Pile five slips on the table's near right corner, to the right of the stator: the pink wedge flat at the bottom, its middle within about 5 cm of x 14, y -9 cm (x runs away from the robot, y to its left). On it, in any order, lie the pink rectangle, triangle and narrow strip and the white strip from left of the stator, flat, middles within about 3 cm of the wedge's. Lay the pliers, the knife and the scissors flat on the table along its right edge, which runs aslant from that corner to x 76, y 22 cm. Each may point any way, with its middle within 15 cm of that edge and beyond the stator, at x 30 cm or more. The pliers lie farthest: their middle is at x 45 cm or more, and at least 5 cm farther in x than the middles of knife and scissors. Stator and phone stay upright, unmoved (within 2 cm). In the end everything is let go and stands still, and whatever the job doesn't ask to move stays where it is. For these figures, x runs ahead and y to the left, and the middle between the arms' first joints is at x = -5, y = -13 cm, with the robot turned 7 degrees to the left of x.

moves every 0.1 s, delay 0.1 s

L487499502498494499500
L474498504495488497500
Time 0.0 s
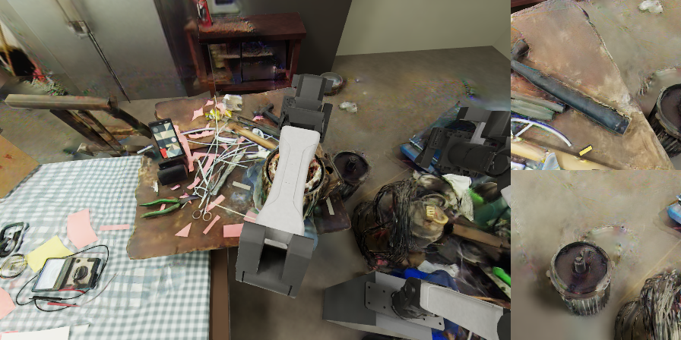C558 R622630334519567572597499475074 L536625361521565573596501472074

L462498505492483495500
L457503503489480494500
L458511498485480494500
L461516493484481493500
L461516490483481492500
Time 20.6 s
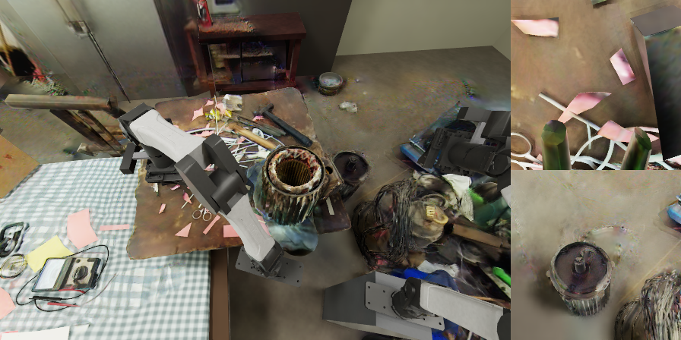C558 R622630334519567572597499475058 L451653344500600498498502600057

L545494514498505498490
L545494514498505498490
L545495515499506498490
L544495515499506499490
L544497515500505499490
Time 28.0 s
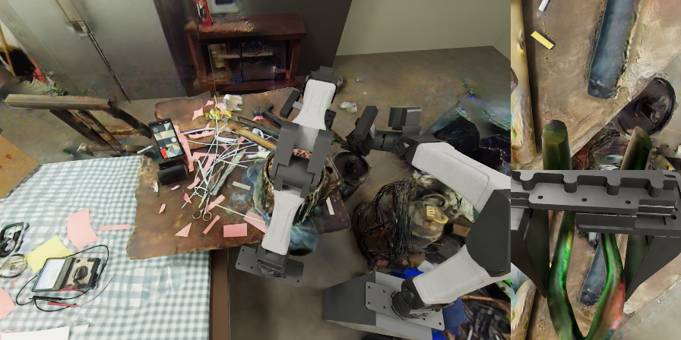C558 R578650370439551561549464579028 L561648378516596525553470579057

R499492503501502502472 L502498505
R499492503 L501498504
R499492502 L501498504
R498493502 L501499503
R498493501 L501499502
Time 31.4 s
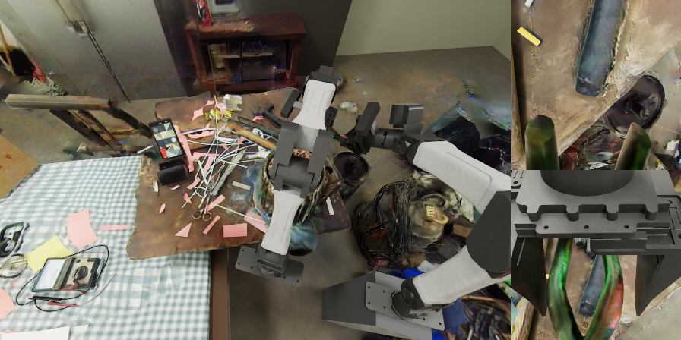C558 R576647371438549561551465579028 L562647378519595525552469579074

R504505501 L475465490501505505500
R502503509497504500490 L463471489500507507500
R500502517495505503490 L456478488499509508500
R496503530492509506490 L452491487497512509500
R494509537488511508490 L452498486497514510500
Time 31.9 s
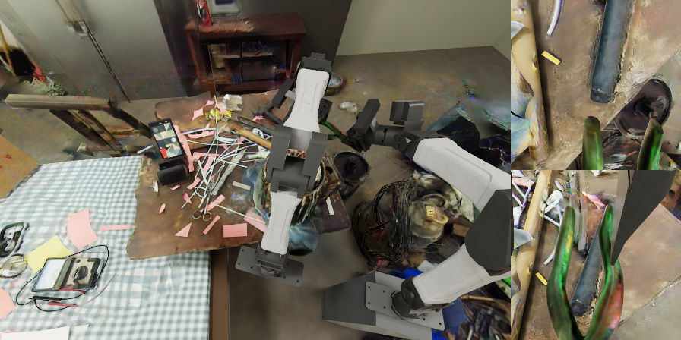C558 R577644378441548564554466576028 L548638376515596524561472575074

R492517538485514509490 L454502486497516510460
R491521537483515510490 L455502486497517509460
R491524534483516511490 L456503484497517509472
R490525534483516511490 L455503482497517508494
R489527534484517510490 L456504479496518508509
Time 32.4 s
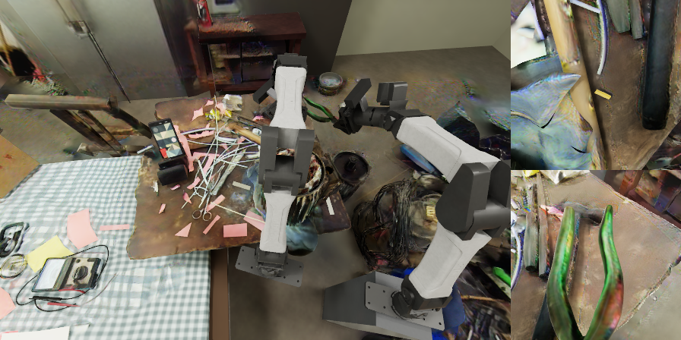C558 R573647393445551567567479571028 L533640373510598519573480565034

R487529534485518510490 L457504476496518507500
R485531531487518509490 L458504474496518506500
R484534529488518508490 L459504473496518506500
R483536528490519507490 L459503473496518505500
R482536528492519505490 L460503474496518505500
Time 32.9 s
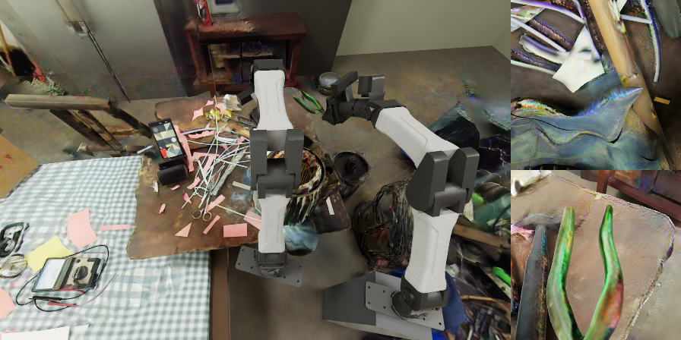C558 R566653406453553571580492559028 L516642365507599513585487551031

R483539526494519504490 L460504473495518504500
R483540525496518503490 L461505472495518504500
R486544522497516503490 L462505471495519504500
R489545522499514503490 L462505471496519503500
R494543520500512503490 L462505471496518503500
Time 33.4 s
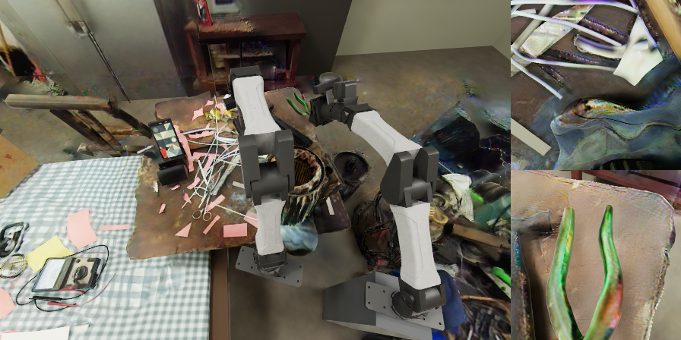C558 R557669413465557574589496545028 L500645355506600506594492533031

R497540519502510503490 L461505472497518503500
R499531517503508503490 L461506472497518503500
R499523515504506503490 L462506473497518503500
R499513513504505503490 L462506474498518503500
R498508510504504503490 L461506475499518503500
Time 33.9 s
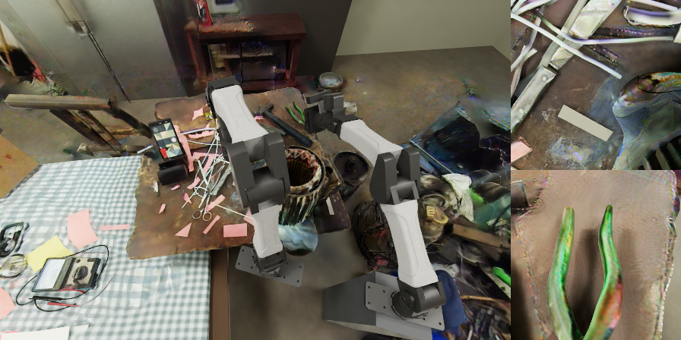C558 R557678416469558575592497540028 L487648345506600501598494518031

R498506508503503502490 L461506476499518503500
R498507507503503502490 L460506477500518503500
R499509506502502502490 L460507477500518504500
R499509506502502502490 L461507476500518504500
R499510504 L472504484501514504500
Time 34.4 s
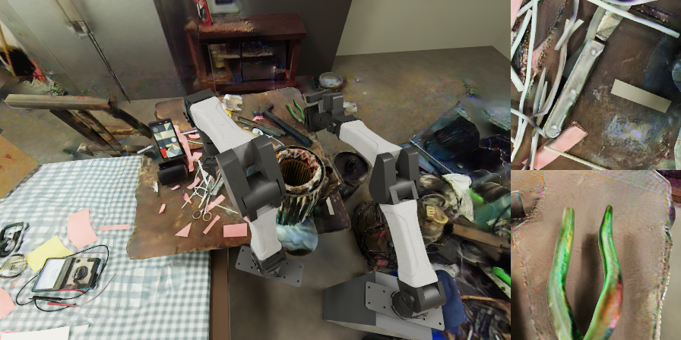C558 R556677418469554578592497539028 L471651334505600498600495499031

R501511501 L475503486501513504500
R501509499 L477502488501513503500
R501506499 L477503487500512503500
R501504499 L481502489500509503500
R501502499 L484502490500507503500
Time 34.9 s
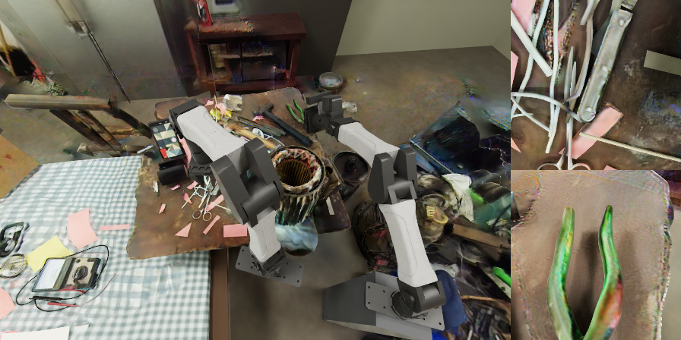C558 R556680418470554578593497538028 L463653329503600498599496487031

L487501491500507503500
L487500492500506503500
L488500492500505502500
L489500493500504502500
L490501492500504502500
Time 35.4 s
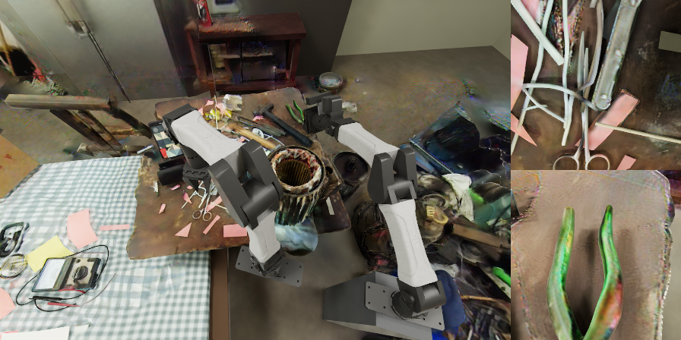C558 R556680418470554578593497538028 L460653326503600499598497482031

L490501492500504502500
L491500494500503502500
L493499496500502502500
L495499498
L497499498
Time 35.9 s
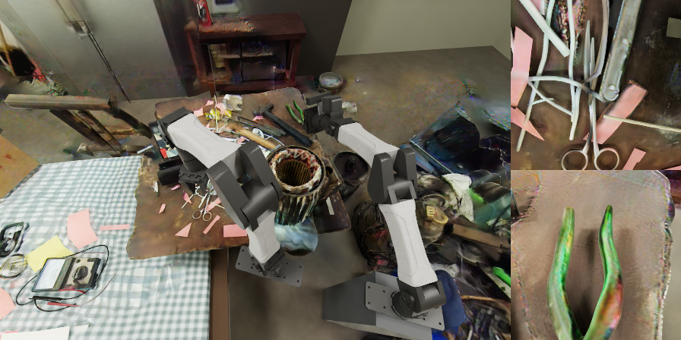C558 R556680418470555578593497538028 L458654325502600499598497479031

L497499498
L497499498
L498499498
L498500499
L499500499
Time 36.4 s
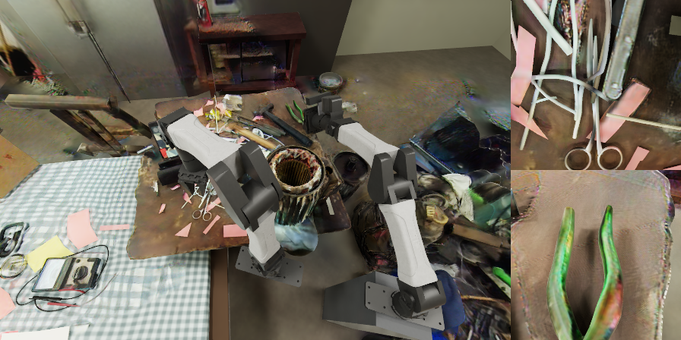C558 R556680418470555578593497538028 L457654324501600499598499478031

hold
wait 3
L501512508
L501525515
R500499499499500500518 L501536520
R500499499499500500518 L502543524
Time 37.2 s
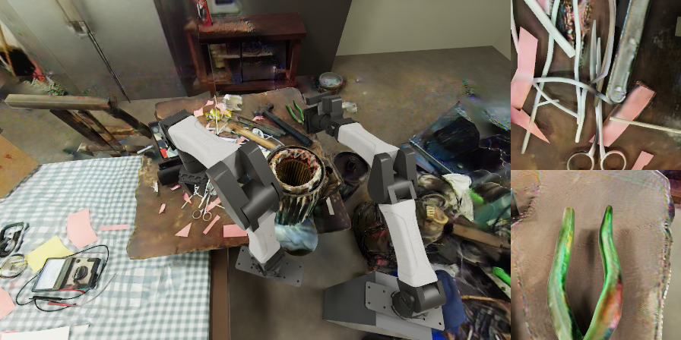C558 R556680418470555578593497538029 L457658326500600499598500478031

R500499499499500500518 L501546523
L501542519
R500501498 L500535515501497501500
L500529511501497501500
R500501498 L500526509
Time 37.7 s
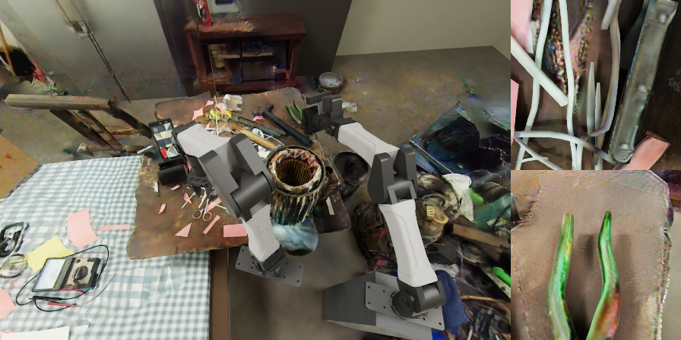C558 R556678419469553579593497538047 L458672331500600499598500478031

R501505496 L500524507
R501507496 L500522505
R501508496 L501519504
R500506497 L502518503
R500504499 L503517503
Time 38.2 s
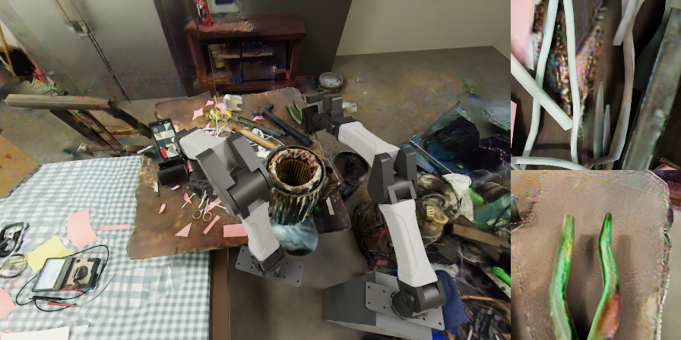C558 R556679418470555578593497538047 L457676332499600501598501479031

R500503499 L503518502498499498500
R500503500 L503517502498499498500
R500502500 L504514501498499498500
R500503500 L504511501498499498500
R500502500 L504509501498499498500
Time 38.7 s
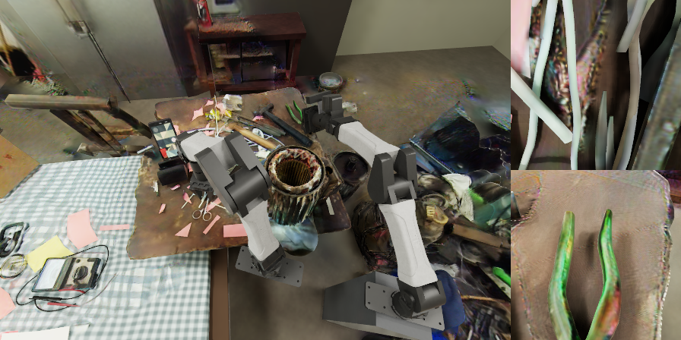C558 R556679418470555578593497538047 L457679332499600501598501479031

R500502500 L504509501498499498500
R500503500 L504509501497499498500
R500502500 L504507501498500498500
R500502500 L503504501
R500502500 L503504502
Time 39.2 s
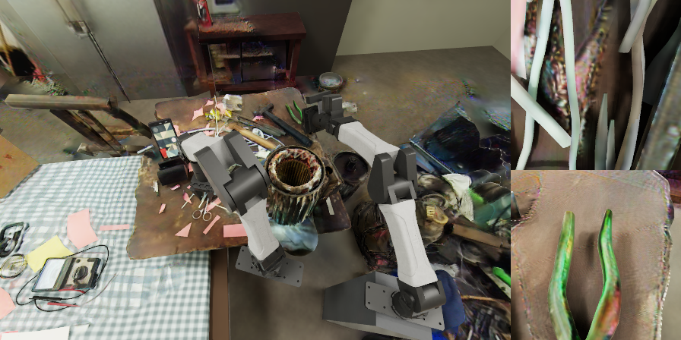C558 R556679418470555578593497538047 L457680331498600498598501479031

R500502500 L503503502
R500502500 L503503502
R500502500 L503503502
R500502500 L503503502
R501502500 L503503502
L503503502
R500502500 L503503501
L503503501
L503503501
L503503502
L503503502
L503503501
L503503502
L503503501
L503503501
L503503501500500498468
L503503501500500498468
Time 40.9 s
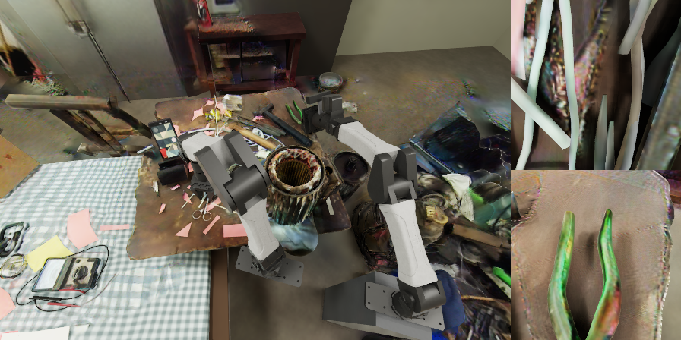C558 R556679418470555578593497538047 L459680331500600498598499480018

L499503503501500500482
L493503506503500502500
L493503506503500502500
L493503506503500502500
L493503507503501502496
L493503507503501502496
L493503506503501502496
L493503506503500502496
L493503506503500502496
L493503506503500502496
L493503506503501502496
L493503507503501502496
R502492497 L494494508503500502496
R504482494 L495485509503499502496
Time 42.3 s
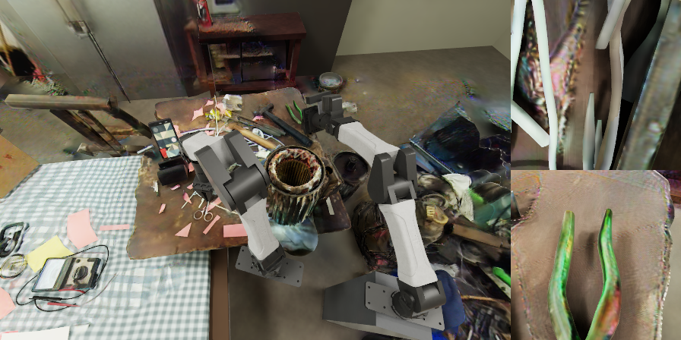C558 R557680418470555578593498538047 L460680330502600496598497480004

R508469489500501500500 L499473514504497503496
R511452486501502500500 L504462518505495503496
R515441481500503500500 L514457520505492502496
R518431481502503500500 L521454518505490501496
R523430480502505500500 L526455517506487501496
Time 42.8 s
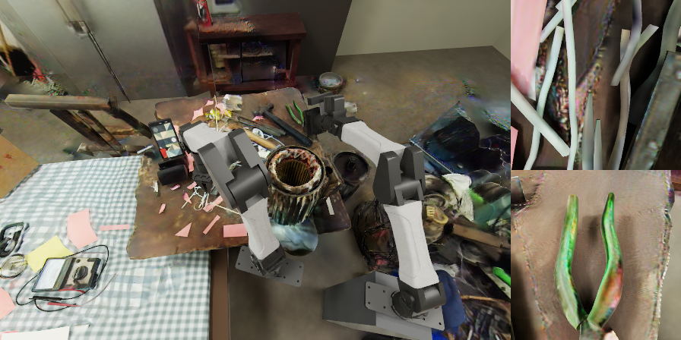C558 R558674411470559575593498538047 L461673339499600501599501485004

R527434478502506500500 L529455518507485500496
R530444475500506500500 L531458519508483500496
R530451471498507500500 L532461521509482499496
R532457470498507499500 L534465521509481498496
R534458470498508499500 L534468522509481497496
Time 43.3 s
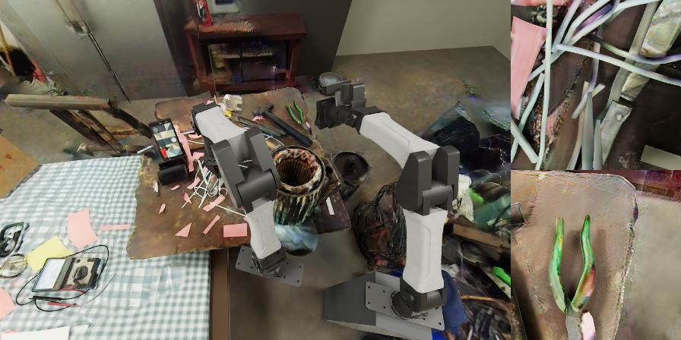C558 R569658402476560576595498531047 L474663349499600508600501504004

R538459472499509499500 L534471524509481497496
R541459475500510500500 L535473525509480496496
R543462476500510500500 L535476526509480495496
R544464476500510500500 L535479527509480494496
R543466475500510500500 L535482528509480494496
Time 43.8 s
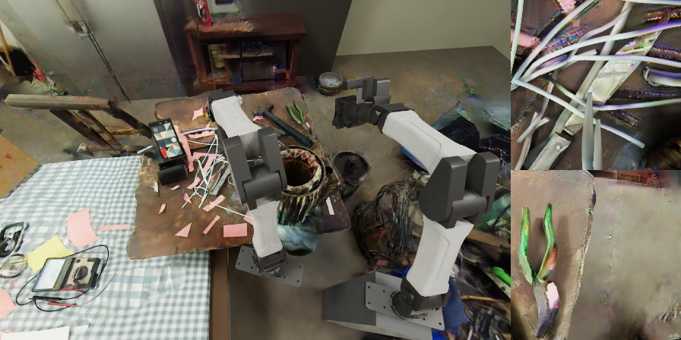C558 R582650395484562577598498522047 L487659359501599515597496522004

R541467473500510500500 L535485529509480493496
R540468472500510499500 L536486529509481492496
R540468472501510499500 L536487529509481491496
R540470471501510500500 L537487528508481491496
R541471470501511500500 L538486528507482490496
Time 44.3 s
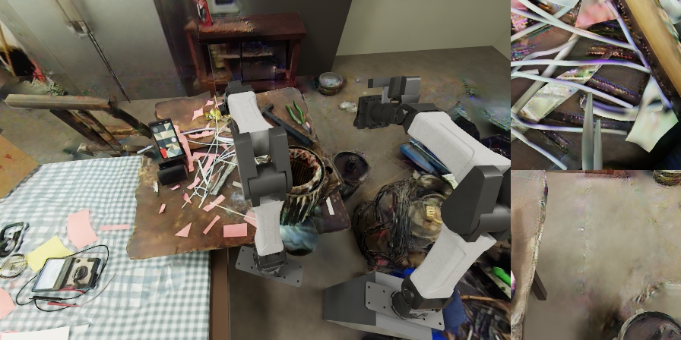C558 R597645386493563577599498510047 L501657369505597524590485541004

R541472469500511500500 L539486527507482490496
R539472469501511500500 L540486526507483489496
R538474467501511500500 L540487523506483489496
R537475465501511499500 L541489522505484489496
R536476464500511499500 L541492521504484489496
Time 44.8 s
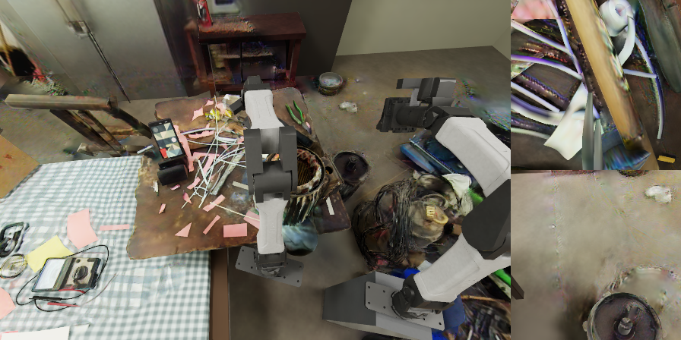C558 R613640376504564577600498497047 L517656377511595530579474556004

R535477464500511499500 L542495520503485489496
R534478462501511500500 L541498518502485490496
R534480461500512500500 L541501517501486490496
R532481459500512500500 L540506515500486491496
R531481460501512500500 L538509513499487491496
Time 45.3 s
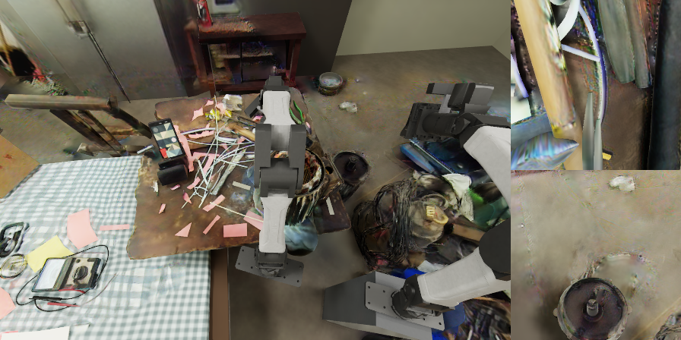C558 R627636364515565575598498483047 L534658383516593533566465567004

R529483458501512500500 L536514511499487492496
R528483457500512499500 L534518510498488493496
R527484456500512499500 L531523509498489494496
R526485456500512499500 L528526509499490495496
R524488454500513500500 L521528508500491496496
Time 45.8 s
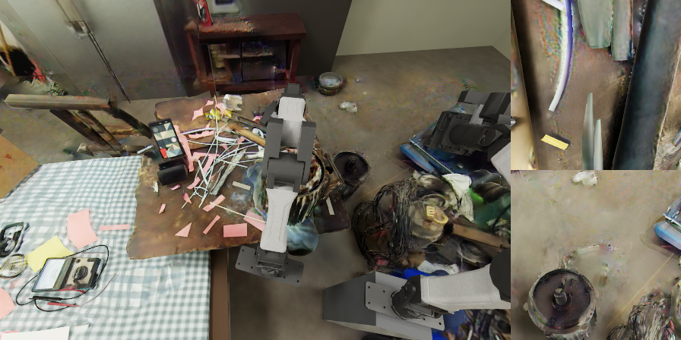C558 R640634349527565571594497466047 L549669386520593531554463575004

R523489453500513500500 L515529508500493497496
R521490452500513500500 L508524509501494498496
R519490453500513500500 L504519509502496499496
R511490465501509499500 L501508506503497500496
R508492468501508499500 L500503504503498500495
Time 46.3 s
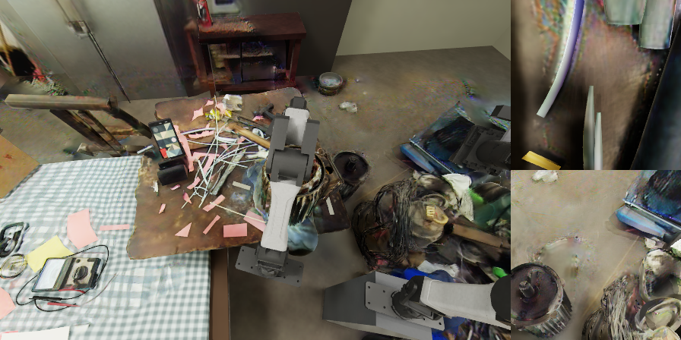C558 R648633335537565566588497453047 L553678388521593531549462578004

R507493470500508500500 L499503502
R508494469500508500500 L499503500
R507492474501507500500 L498503500
R503492477501506499500 L498502500
R501493480501505499500 L498502500
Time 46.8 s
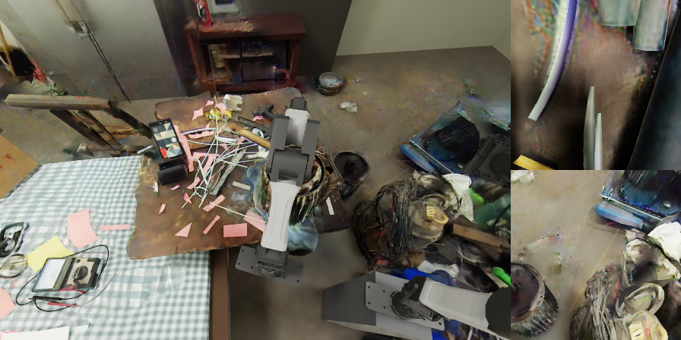C558 R651633327542566563584497446047 L553678389522592532549461578005

R501493480500505499500 L498502499
R502493481500505500500 L498502499
R501493482500505500500 L498502499
R501493482501505499500 L498502499
R500493482501504499500 L498502499
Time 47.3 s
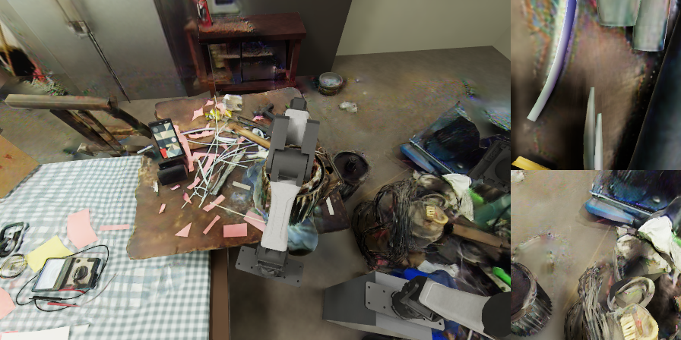C558 R652634323545566560582497443047 L553678389522592532548461578005

R500493483501504499500 L498502499
R500492487501503499500 L498501499
R498493490 L498502499
R497493491 L498502499
R497493491 L498501499
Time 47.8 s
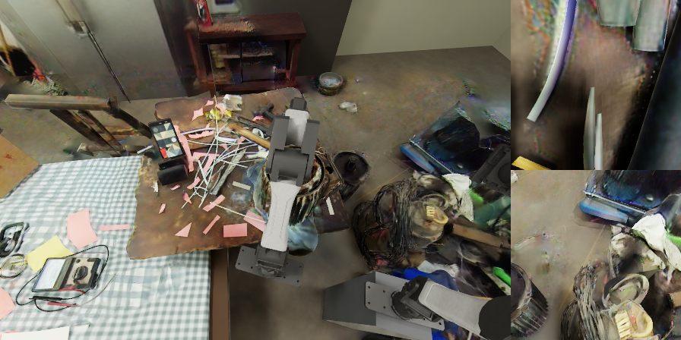C558 R653633321546566560581497441047 L553678389522592532548461578005

R497493491 L498501499
R498493491 L498502499
R498493493 L498501499
R499496495 L498501499
L498502499
L498501499
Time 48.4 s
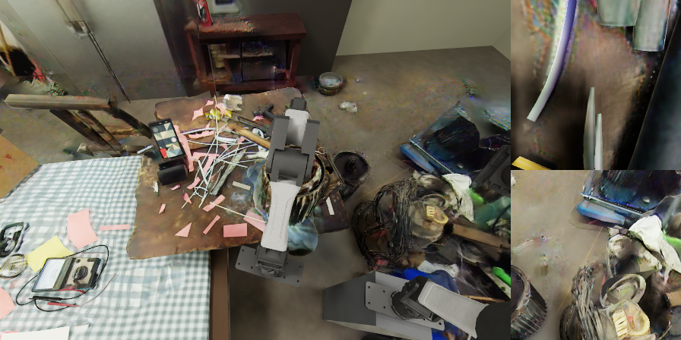C558 R652632319547565560580497440047 L553678389522592532548461578005

L498501499
L498501499
L498502499
L498501499
L498501499
L498501499
L498502499
L498501499
L498501499
L498501499
L498501499
L498501499
L498501499
L498502499
L498501499
L498501499500500502514
L498501499500500502510
L498501499500500502510
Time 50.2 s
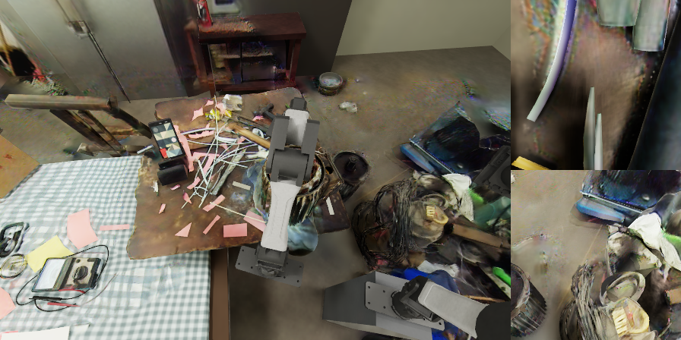C558 R652632319547565559580497440047 L553678389522592532548461578019

hold
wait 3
L500490499
L500480499
L497467497
L494454495500502501500
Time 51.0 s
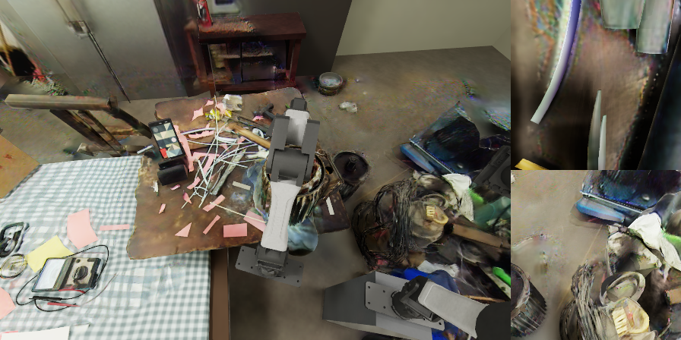C558 R652632319547565559580497440047 L553678388519593531549463579014

L486447491501506503500
L477443487502510504500
L467450481502514506500
L460460478501517508500
L458470474499520509521
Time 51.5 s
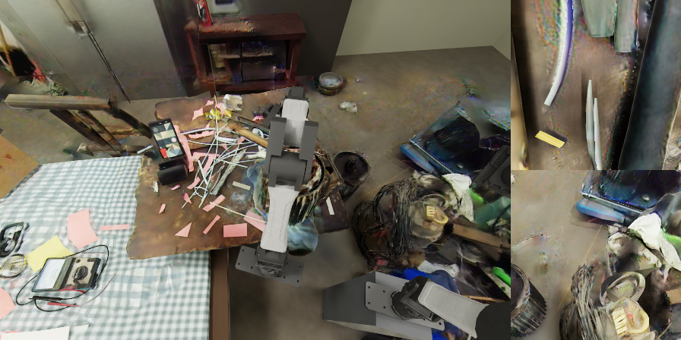C558 R652632319547565559580497440047 L545666385517594530558466574014

L459475473499522509521
L460476473500524509510
L459475473500524508500
L459475473501525508500
L459477473500525508500
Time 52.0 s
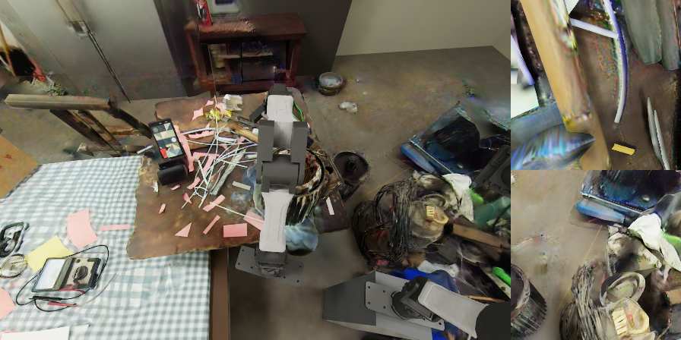C558 R652632319547565559580497440047 L529664377513597522577476559035

L460479473500525507500
L460480472499525507500
L459481472499525507500
L459481472499525507500
L459481472499525507500
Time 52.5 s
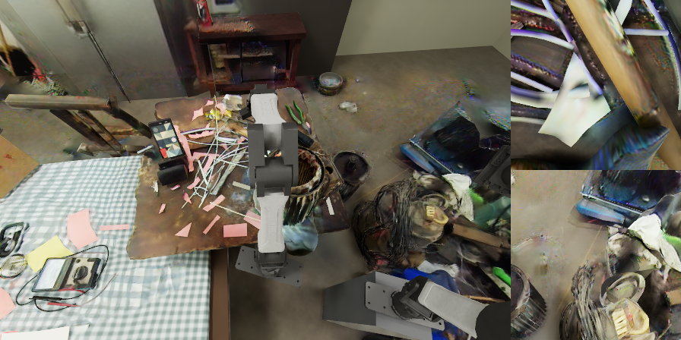C558 R652632319547565560580497440047 L514663369510598516591484537035

L459481472499526507500
L458481471498526507500
L458482471498526507500
L458482471498525506500
L458481472498525506500
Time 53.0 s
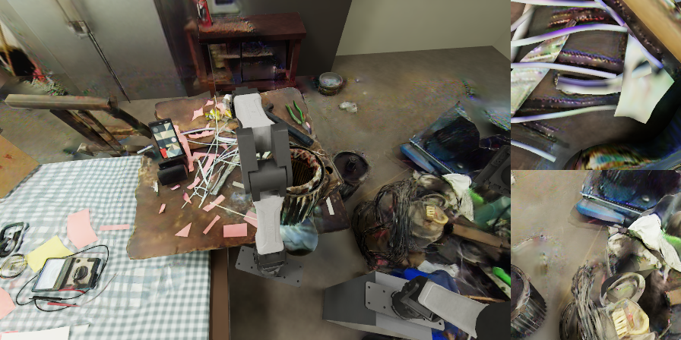C558 R652632319547565560580497440047 L497662360507599510599492509035

L459481471497525506500
L460481471497526506500
L460481471497526505500
L460480472497526505500
L472482478498520503500
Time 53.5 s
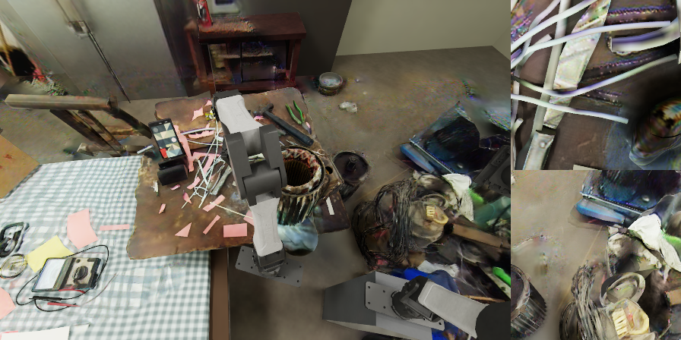C558 R652632319547565560580497440047 L482660352504600504599497486035

L476482480498518503500
L478482482499517503500
L478481482499516502500
L482482484500513502500
L484482486500511502500
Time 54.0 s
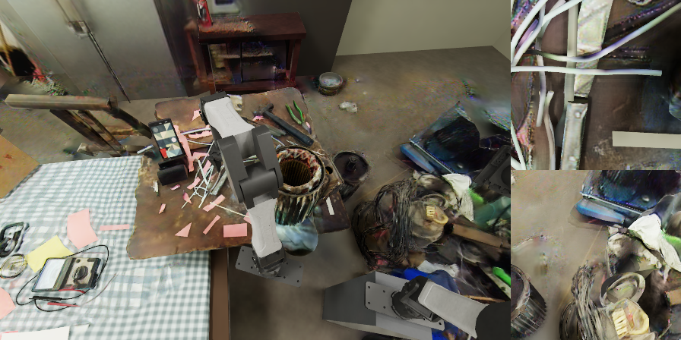C558 R652632319547565560580497440047 L473660346502600500595498469035

L488482488500510502500
L489483488500509501500
L489483488501508501500
L489483489501507501500
L490482490501507501500
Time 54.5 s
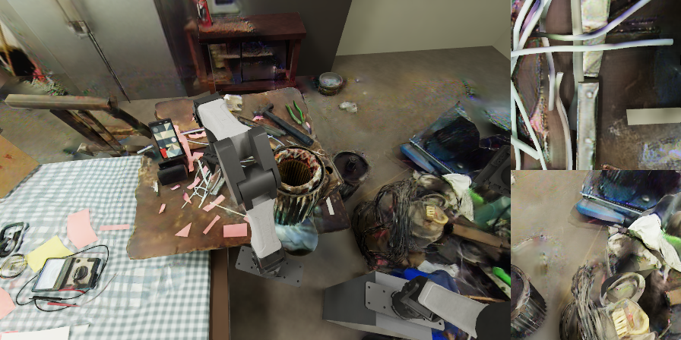C558 R652632319547565560580497440047 L469659344501600498591498460035

L491483490501507501500
L493483491501506501500
L495483493502504501500
L497483494502503501500
L498483495502502501500
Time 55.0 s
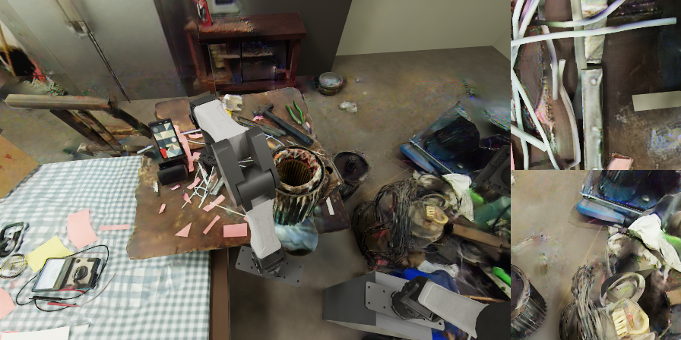C558 R652632319547565560580497440047 L467659342501600497589498455035

L499483495
L499483495
L499485496
L498489499
L499495501
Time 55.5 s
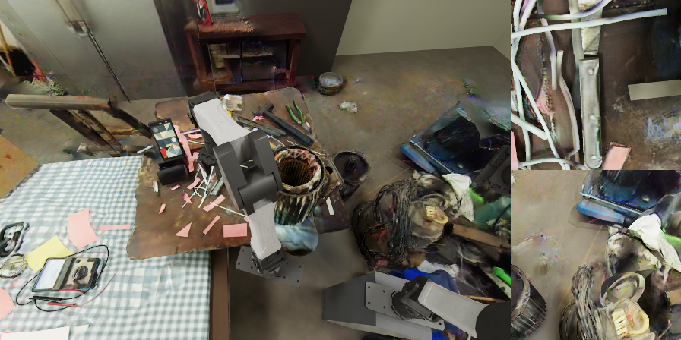C558 R652632319547565560580497440047 L467654341500600498589499454035

hold
L500502500
L500502501
L500502501
L500502500
L500502500
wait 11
L500514502500499500500
L499526504
L499538504500497500500
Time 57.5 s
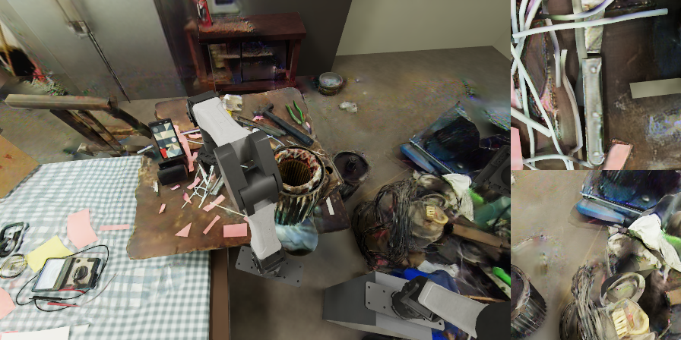C558 R652632319547565560580497440047 L467658341500600498589499454035

L499542504500497500500
L498529505501497501500
L497525507502497501500
L497522507503498502500
L499525504502498501500
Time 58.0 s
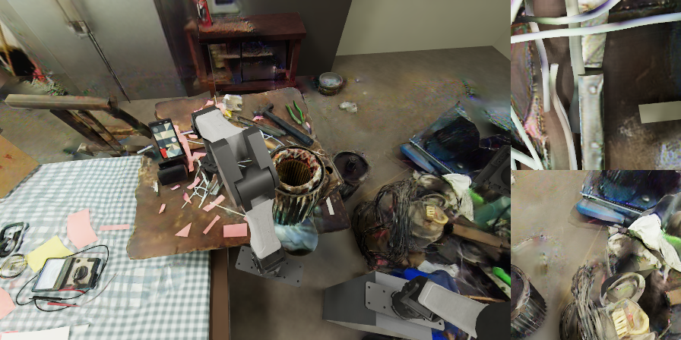C558 R652632319547565560580497440047 L466668342500600498590499456035

L500519501
L499516502
L499513503
L500514501
L501515499
